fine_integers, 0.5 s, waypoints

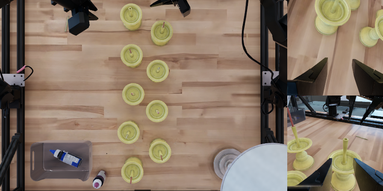R 291 -28 128, -46 85 -25, 88 47 -2, 25. L 251 151 127, -14 -54 -83, -94 -18 28, 29. Camera -7 -5 852, 0 0 -100, 0 -100 0
29081,-2773,12808,-9821,-16139,-7353,2502,25115,15140,12680,20473,-15613,3089,2911

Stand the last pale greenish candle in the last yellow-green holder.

29545,-1752,12797,-9555,-16384,-7190,2634,25364,17731,11303,22131,-14420,2684,2924
